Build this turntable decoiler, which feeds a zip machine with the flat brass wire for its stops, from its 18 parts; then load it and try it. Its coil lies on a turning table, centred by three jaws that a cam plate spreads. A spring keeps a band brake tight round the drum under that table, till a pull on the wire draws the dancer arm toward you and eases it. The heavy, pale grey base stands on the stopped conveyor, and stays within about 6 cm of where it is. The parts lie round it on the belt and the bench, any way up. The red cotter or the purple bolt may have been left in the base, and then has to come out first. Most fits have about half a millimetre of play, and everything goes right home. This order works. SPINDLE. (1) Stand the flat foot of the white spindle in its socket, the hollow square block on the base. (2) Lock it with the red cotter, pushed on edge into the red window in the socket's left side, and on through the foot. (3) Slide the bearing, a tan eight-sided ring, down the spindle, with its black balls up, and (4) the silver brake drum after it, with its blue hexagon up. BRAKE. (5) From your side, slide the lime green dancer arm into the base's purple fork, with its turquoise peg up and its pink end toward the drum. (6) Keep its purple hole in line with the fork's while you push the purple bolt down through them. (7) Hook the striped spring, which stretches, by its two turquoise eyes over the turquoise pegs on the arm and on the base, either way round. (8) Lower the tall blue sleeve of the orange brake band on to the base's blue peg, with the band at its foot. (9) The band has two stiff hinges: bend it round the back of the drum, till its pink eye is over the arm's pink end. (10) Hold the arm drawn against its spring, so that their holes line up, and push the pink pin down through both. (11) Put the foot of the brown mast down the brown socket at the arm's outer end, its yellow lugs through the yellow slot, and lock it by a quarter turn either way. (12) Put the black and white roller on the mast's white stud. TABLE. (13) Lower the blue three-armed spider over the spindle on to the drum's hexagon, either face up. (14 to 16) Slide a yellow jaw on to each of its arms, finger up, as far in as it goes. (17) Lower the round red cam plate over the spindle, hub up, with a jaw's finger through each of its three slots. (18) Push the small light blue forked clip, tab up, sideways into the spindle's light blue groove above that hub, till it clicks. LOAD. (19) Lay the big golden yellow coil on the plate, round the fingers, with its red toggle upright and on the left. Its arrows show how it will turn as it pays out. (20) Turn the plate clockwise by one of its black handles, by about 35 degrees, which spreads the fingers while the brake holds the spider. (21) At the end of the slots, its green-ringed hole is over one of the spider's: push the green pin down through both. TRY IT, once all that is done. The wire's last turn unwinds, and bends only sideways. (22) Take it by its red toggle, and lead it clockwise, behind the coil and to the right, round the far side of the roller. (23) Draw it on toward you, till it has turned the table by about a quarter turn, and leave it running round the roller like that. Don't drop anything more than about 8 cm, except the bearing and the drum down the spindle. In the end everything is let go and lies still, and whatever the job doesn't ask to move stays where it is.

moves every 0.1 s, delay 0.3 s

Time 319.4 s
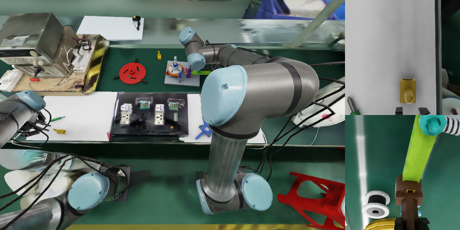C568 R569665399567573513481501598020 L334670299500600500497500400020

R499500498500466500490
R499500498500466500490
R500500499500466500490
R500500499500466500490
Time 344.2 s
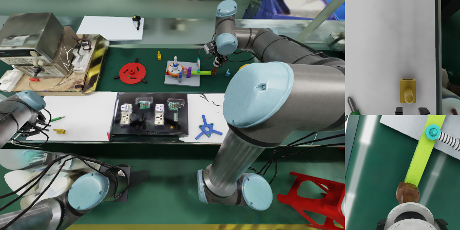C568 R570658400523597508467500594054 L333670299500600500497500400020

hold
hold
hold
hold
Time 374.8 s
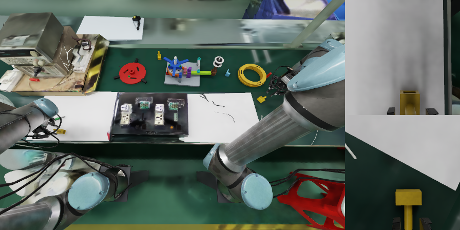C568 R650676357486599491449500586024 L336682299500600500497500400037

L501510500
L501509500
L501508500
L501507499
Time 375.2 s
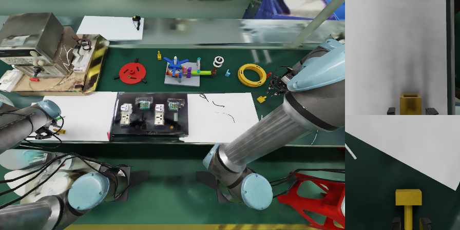C568 R650676357486599491449500586024 L336685299500600500497500400037

L501506499
L501506499
L501506500
L500505500
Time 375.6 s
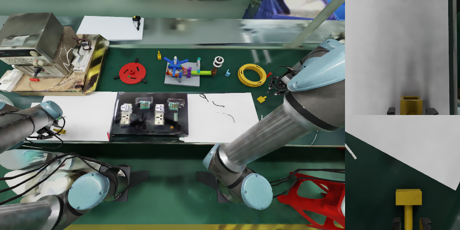C568 R650676357486599492449500586024 L336686299500600500497500400037

L500505500
L500505500
L501505500
L501505499
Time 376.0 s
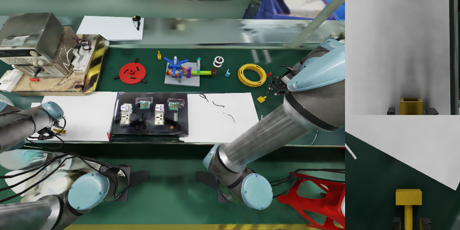C568 R650676357486599492449500586024 L336687299500600500497500400037

L501505499
L501505500
L500505500
L500504500
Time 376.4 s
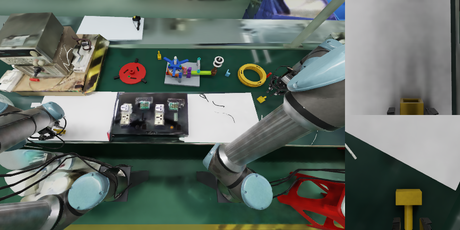C568 R650676357486599492449500586024 L336688299500600500497500400037

L500503500500500499463
L500503500500500499463
L501502500500500500463
hold
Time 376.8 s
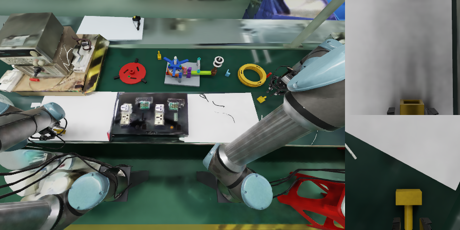C568 R650676357486599492449500586024 L336689299500600500497500400037

L500500500500500500471
L500500500500500500474
L500500499499500500474
L500500499499500500474
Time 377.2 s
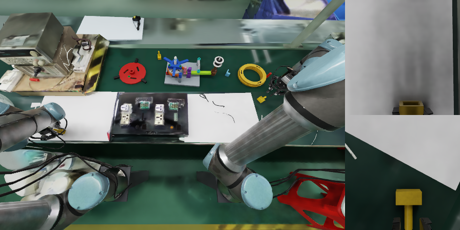C568 R650676357486599492449500586024 L336690299500600500497500400026

hold
hold
hold
hold
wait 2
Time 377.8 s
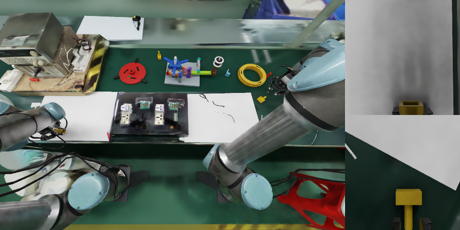C568 R650676357486599492449500586024 L337690299500600499497499400026

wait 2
L500494500
L500488500
L500483500
L499478502
L499475502
L499479502
L499485502
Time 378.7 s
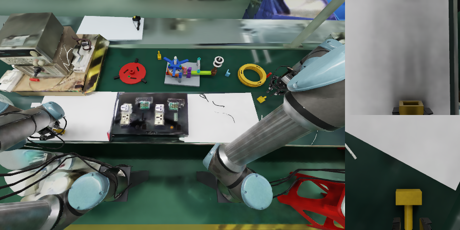C568 R650676357486599492449500586024 L337688298500600499497499400026

L499490502
L499494501
L499496501
L500497501
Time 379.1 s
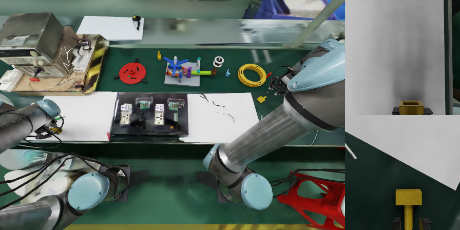C568 R650676357486599492449500586024 L337684298500600499497499400026

L500498501
hold
hold
hold
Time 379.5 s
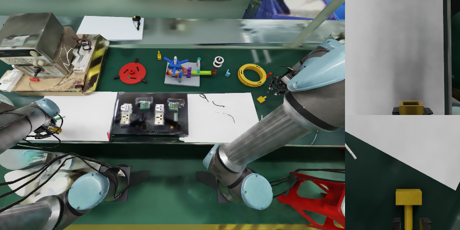C568 R650676357486599492449500586024 L337683298500600499497499400026

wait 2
L501500502
L506497507500498500490
L514493515500496500490
L523488525500493500490
L533482534500490500490
L544477541500488500490
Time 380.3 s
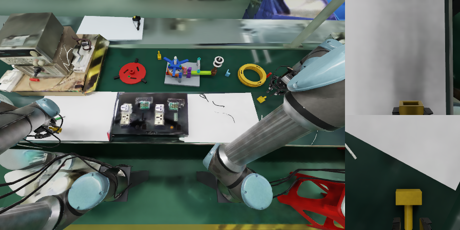C568 R650676357486599492449500586024 L337682299500600499498499400026

L554473546500485500490
L563469549500484500490
L571466550500482500490
L578464548500481500490
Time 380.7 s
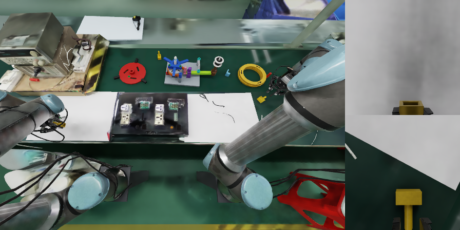C568 R650676357486599492449500586024 L344678307500600500505500400026

L583463544500480500490
L585463538500480500490
L585463532500481500490
L583465526500481500490
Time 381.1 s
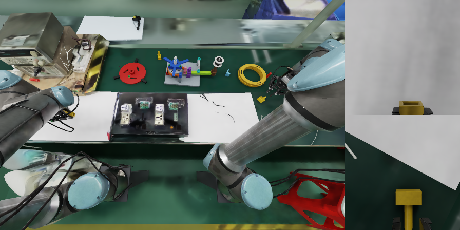C568 R650676357486599492449500586024 L360671319500600500520500402026

L578467520500483500490
L571470514500484500490
L561474509500486500490
L550479506500489500490
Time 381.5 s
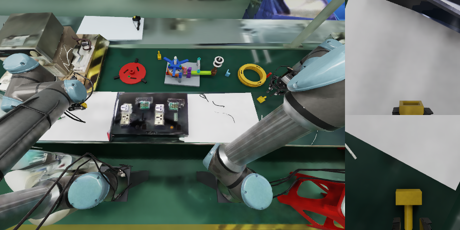C568 R650676357486599492449500586024 L381662328500600500535500406026

L536485503499492500490
L523491501499495500490
L513495500
L507497500
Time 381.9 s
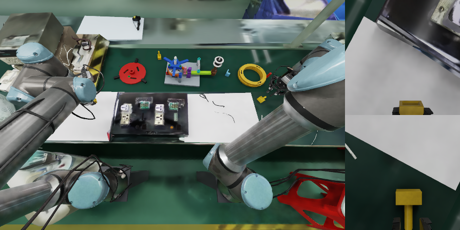C568 R650676357486599492449500586024 L396655331500600500546500411026

L503499500
hold
hold
hold
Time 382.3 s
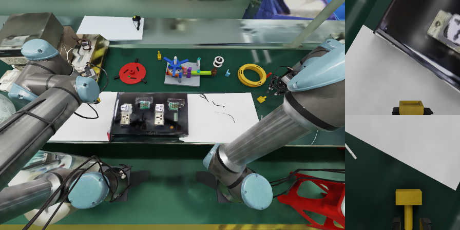C568 R650676357486599492449500586024 L400654331500600499549499413026

hold
L501500501
L505499506500498500490
L511499512500495500490
L520499520500492500490
L529499528500489500490
L539499536500486500490
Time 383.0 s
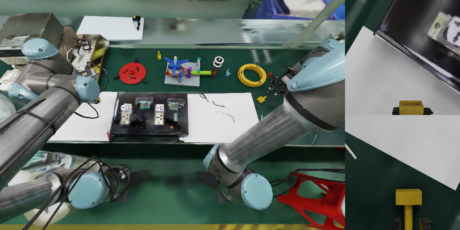C568 R650676357486599492449500586024 L401653332500600499550499413026

L549499543500483500490
L559500548500481500490
L569501551500478500490
L578502552500476500490
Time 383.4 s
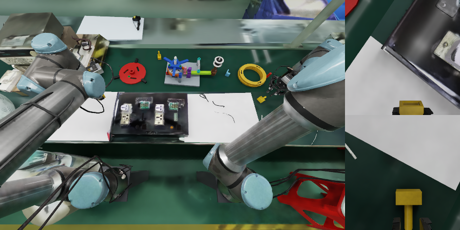C568 R650676357486599492449500586024 L407653338500600499557499418026

L587504552500475500490
L594507550500474500490
L600509547500473500490
L605512543500473501490
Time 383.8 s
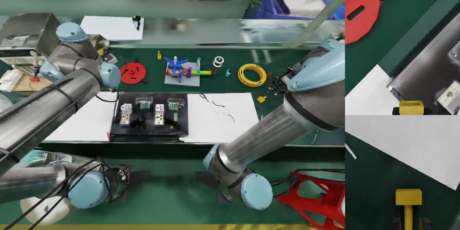C568 R650676357486599492449500586024 L423653350500600499571499429026

L608514538500473501490
L609515532500473501490
L608517526500474500490
L605518519500476500490
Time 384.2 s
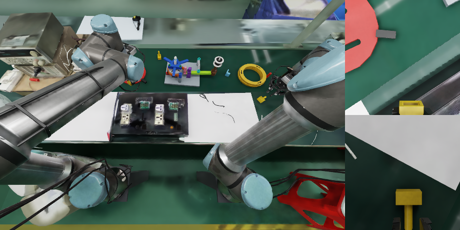C568 R650676357486599492449500586024 L446654362500600499585499447026

L600518514500477500490
L592518509500479500490
L583517505500481500490
L571516502500484500490
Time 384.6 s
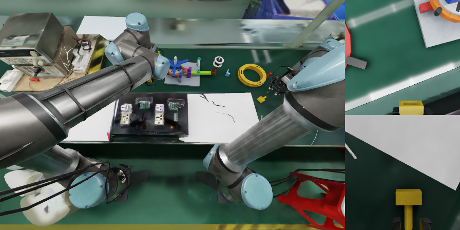C568 R650676357486599492449500586024 L472658369500600499594500466026

L557513500500487500490
L542510499500491500490
L526507499500494500490
L515505500500497500490
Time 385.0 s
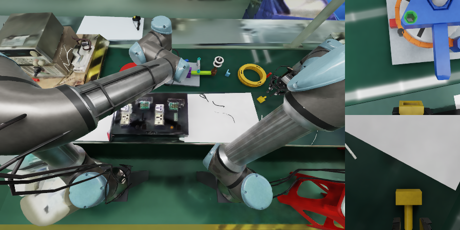C568 R650676357486599492449500586024 L492662371500600499598500482026

L508503500
L504502500
L502502500
hold
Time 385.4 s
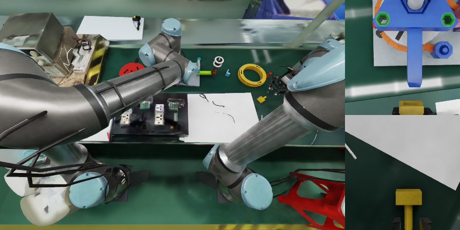C568 R650676357486599492449500586024 L500664371500600499599500488026

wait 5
L500500501
L500500502
L500500503
L500500504
L500500505
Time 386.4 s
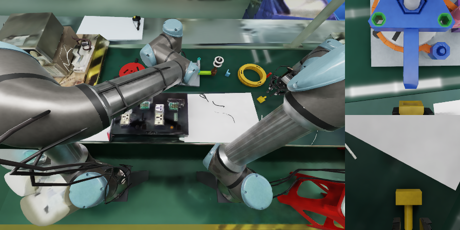C568 R650676357486599492449500586024 L501664371500600499599500488026

L500500505
L500500504
L500500504
L500499504
L500499504
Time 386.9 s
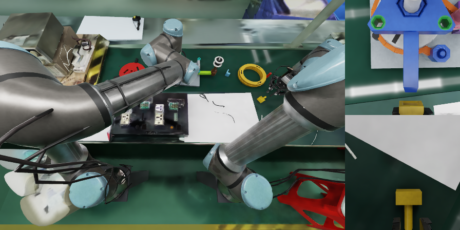C568 R650676357486599492449500586024 L501665372500600499599500488026

L501499505
L501499505500501500490
L501499505
L500499504
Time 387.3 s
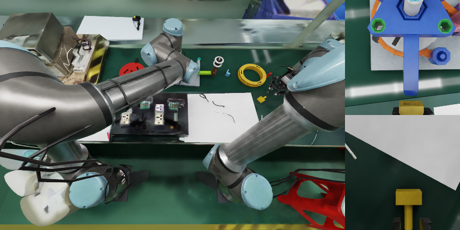C568 R650676357486599492449500586024 L501665373500600499599500488026

L500499502
hold
hold
hold
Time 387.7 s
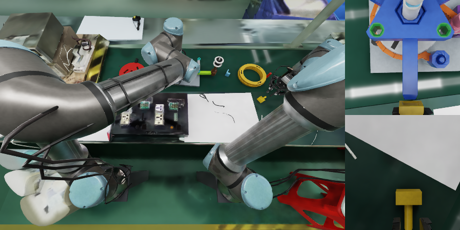C568 R650676357486599492449500586024 L501665374500600499599500487026

L500500502
L500500503
L500500503
L500500503
L500500503
L500500504
L501500504
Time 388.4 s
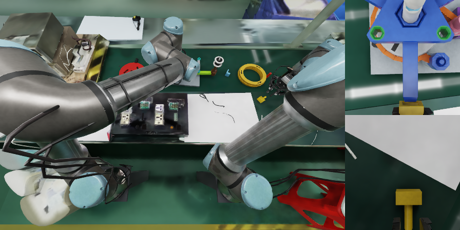C568 R650676357486599492449500586024 L501664374500600499599500487026

L501500504
L501501504
L501501504
L500501504
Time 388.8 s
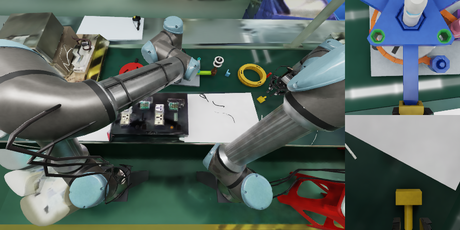C568 R650676357486599492449500586024 L501664375500600499599500487026

L500500504
L500500503
hold
hold
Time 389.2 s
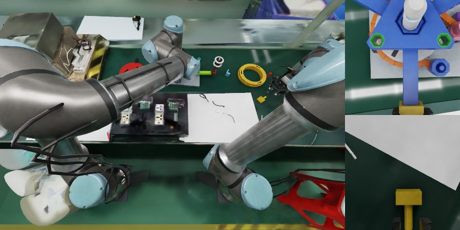C568 R650676357486599492449500586024 L502664376500600499599500487026

hold
hold
hold
L501500503
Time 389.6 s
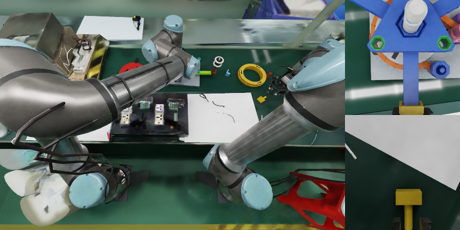C568 R650676357486599492449500586024 L502664377500600499599500487026

L501500507
L502500511
L502500514
L502501516
L502501516
L502500513
L502500512
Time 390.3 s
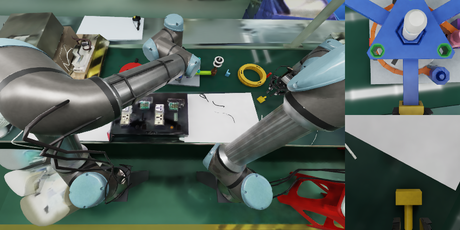C568 R650676357486599492449500586024 L502664379500600499599500487026

L502500511
L501500511
L501500511
L501500511
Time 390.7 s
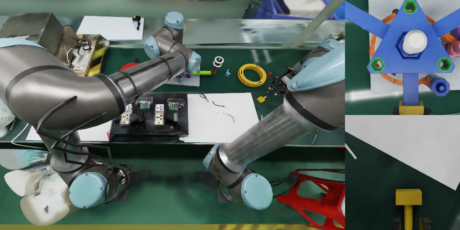C568 R650676357486599492449500586024 L503665383500600499599500487026

L501500510
L501500509
L501500507
L501500506
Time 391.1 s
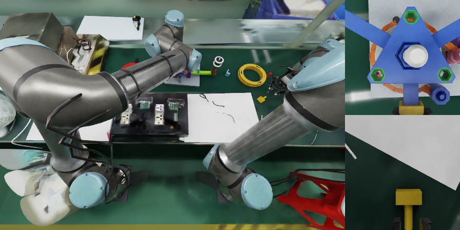C568 R650676357486599492449500586024 L503665385500600499599500487026

L501500506
L501500505
L501500505
L501500505
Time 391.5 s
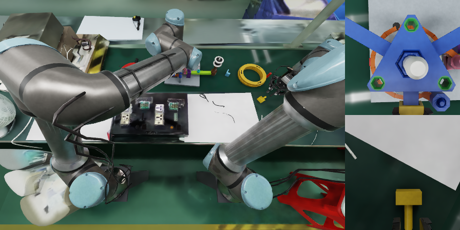C568 R650676357486599492449500586024 L503665387500600499599500487026

L501500505
L501500505
L500500504
L500500504
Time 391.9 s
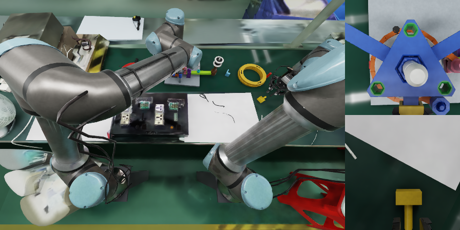C568 R650676357486599492449500586024 L503665388500600499599500487026

L500500504
L500500504
L501500504
L501500504
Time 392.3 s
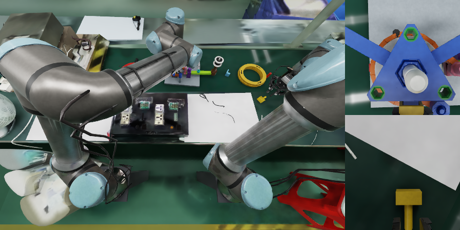C568 R650676357486599492449500586024 L503665389500600499599500487026

L501500504
L500500503
L500500502
hold
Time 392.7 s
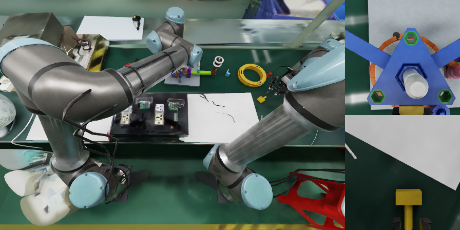C568 R650676357486599492449500586024 L503665390500600499599500487026

hold
hold
L500499501500500500514
L500499501500500500506
L500499501500500500506
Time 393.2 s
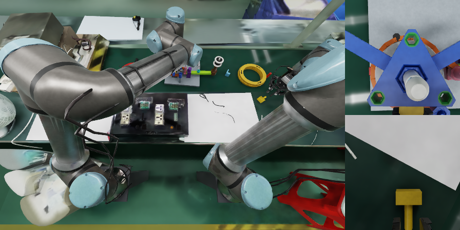C568 R650676357486599492449500586024 L503665391500600499599500487026

L500499501500500500506
L500500501500500500506
L500500500500500500495
hold
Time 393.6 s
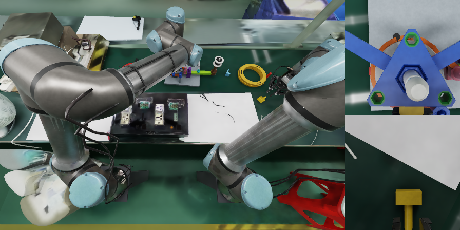C568 R650676357486599492449500586024 L503665391500600499599500487031

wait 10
L500494500
L500488500
L500482500
L501479501
L501476501
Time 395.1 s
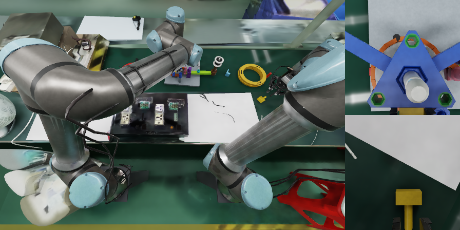C568 R650676357486599492449500586024 L503665391500600499599500487032

L501475501
L501474501
L501473501
L501475500
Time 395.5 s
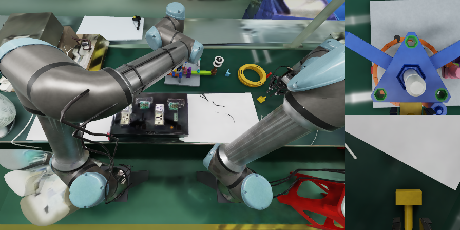C568 R650676357486599492449500586024 L503661391500600499599500487032

L500475500
L500475500
L500476501
L501475501
